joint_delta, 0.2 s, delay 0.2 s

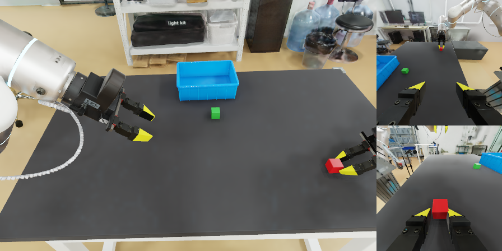R joints -28 -24 20 104 -4 37 -97, 564 -397 34, 2 77 -64, 100 -1 1, 29. L joints 33 -29 -34 114 17 47 79, 573 126 203, 0 -77 -64, -100 1 0, 60. Camera 172 24 602, 70 1 -71, -2 -100 -3

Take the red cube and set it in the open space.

R497490494500498507495471 L500500500500500500500501
